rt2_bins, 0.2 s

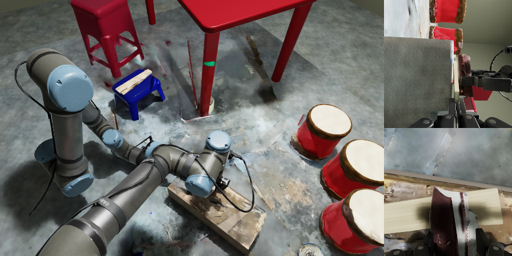R 505 -113 138, -2 -2 -100, 54 -84 1, 52. L 414 29 98, 58 -81 8, 1 10 99, 5. Camera 260 -400 1034, 29 51 -81, 87 -49 0

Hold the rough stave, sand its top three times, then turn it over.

0 128 128 127 128 128 128 219 128 128 127 123 129 128 254
